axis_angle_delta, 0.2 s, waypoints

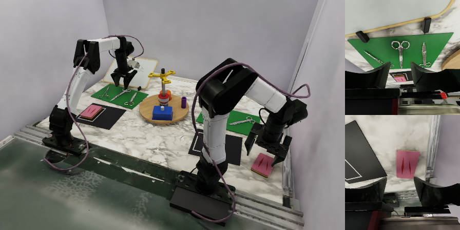R 181 -470 59, 27 0 -96, -20 -98 -5, 87. L 467 314 57, 7 0 -100, -16 -99 -1, 65. Camera -473 -370 673, 75 29 -59, 37 -93 0

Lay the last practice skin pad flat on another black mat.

right position: 0.4 -2.1 0.9; rotation: -0.65 -0.53 -0.54 7.6; gripper: 8.8
left gripper: 6.6
